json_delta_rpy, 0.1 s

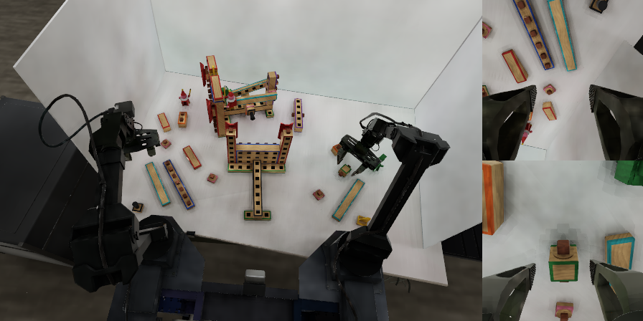R 350 -338 45, -17 18 -97, -72 -70 0, 60. L 223 357 256, 17 6 -98, -30 95 1, 54. Camera -197 31 996, 50 3 -87, 7 -100 1

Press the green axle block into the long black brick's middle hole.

{"right": {"position": {"x": -0.6, "y": 0.1, "z": -1.1}, "rotation": {"roll": 0.0, "pitch": 0.1, "yaw": 0.1}, "grip": 0.90}}
